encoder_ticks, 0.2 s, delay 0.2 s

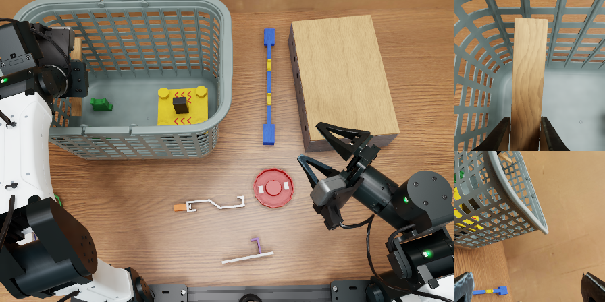R joints 16 37 24 9 -31 -66, 245 -91 291, 68 73 -6, 37 -26 89, 76. L joints 18 99 86 -39 9 18, 446 366 216, 62 3 -78, -1 -100 -5, 20. Camera 21 35 895, 34 3 -94, -2 -100 -4
2231,2464,2321,2147,1691,1300,76,2255,3169,3022,1603,2152,2250,20

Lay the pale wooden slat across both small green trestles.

2231,2464,2321,2147,1691,1300,77,2259,3354,3113,1493,2105,2227,0
